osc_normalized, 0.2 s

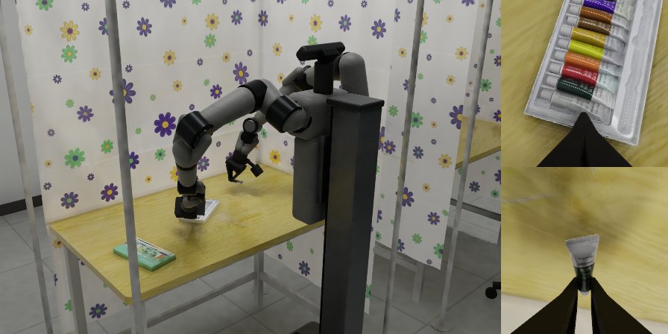R 497 -28 53, 32 15 -93, -44 90 -1, 11. L 346 260 25, 51 -40 -76, -62 -78 -2, 0. Camera -1088 1146 823, 73 -59 -34, -63 -78 0

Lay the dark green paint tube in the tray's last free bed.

[-0.056, 0.307, 0.005, 0.001, -0.004, 0.078, 1.00, 0.003, 0.000, 0.001, 0.000, 0.000, 0.000, 1.00]
